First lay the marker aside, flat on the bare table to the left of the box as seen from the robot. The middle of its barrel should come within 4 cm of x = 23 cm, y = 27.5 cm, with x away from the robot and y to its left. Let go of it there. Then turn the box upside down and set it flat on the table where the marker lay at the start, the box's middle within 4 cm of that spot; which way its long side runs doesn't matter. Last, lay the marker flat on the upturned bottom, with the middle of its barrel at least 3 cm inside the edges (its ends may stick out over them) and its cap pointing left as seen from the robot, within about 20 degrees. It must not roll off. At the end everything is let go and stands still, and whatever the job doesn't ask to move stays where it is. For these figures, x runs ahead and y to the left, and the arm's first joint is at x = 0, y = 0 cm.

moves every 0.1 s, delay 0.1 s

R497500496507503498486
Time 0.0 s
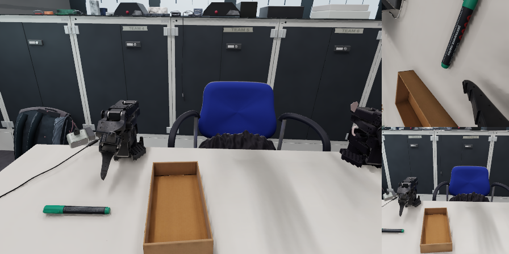C524 R450578362497564423466572561114

R495496490510505497486
R493496488513506497477
R492496489514506497485
R492496488514506497478
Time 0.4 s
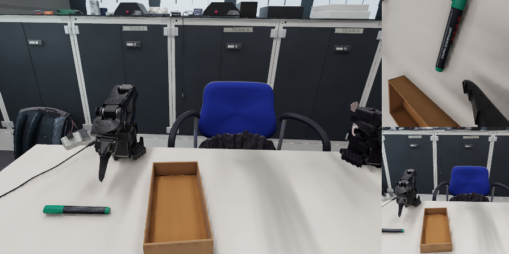C524 R448579360496577437473560575093

R492496488514507497485
R492496487514507497477
R492497487513506497484
R492498488513506497478
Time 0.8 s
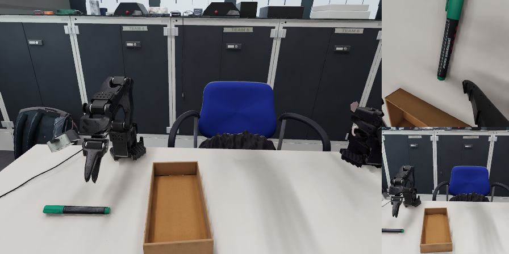C524 R446578356495590457482542589067

R492499487514506497485
R492501487513506497479
R492502489511506498486
R494501491507504498492
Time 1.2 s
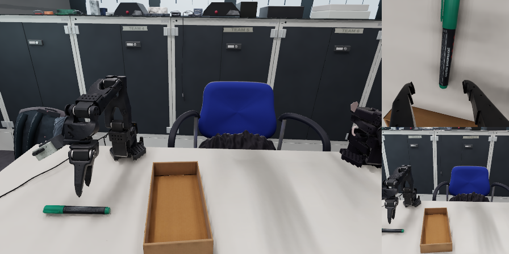C524 R443579352497598479492521597042

R496502492503503499493
R496504494502502499494
R496504495503502500500
R496503495502502499500
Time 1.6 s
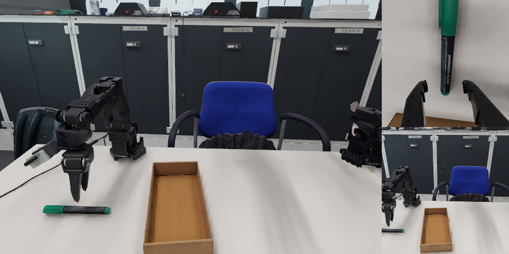C524 R442581351498599488496512599032

R496503494502502500500
R497501495
R498499496
R499497497
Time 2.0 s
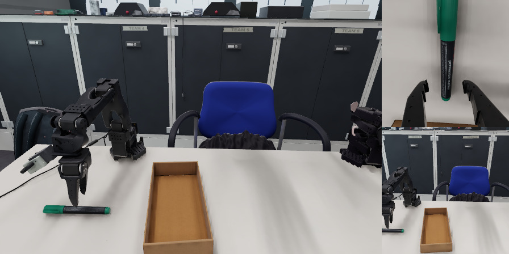C524 R441583350499600492497508600032

R499497497
R498498497
R498498497
R499498497
R500498498
hold
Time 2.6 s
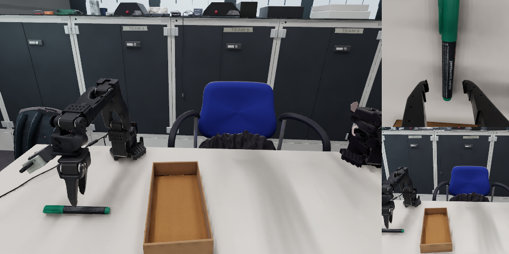C524 R441583350499600492498508600032

hold
R499507498
R498514498500501500500
R498515499
R499510502
